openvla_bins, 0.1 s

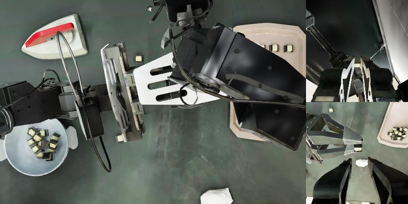R 56 -20 595, 0 7 100, 98 -21 2, 29. L 46 -28 637, 95 -9 -29, -18 -93 -33, 17. Camera 861, 0 -7 -100

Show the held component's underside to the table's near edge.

128 128 128 128 128 128 126 128 130 123 130 128 128 6
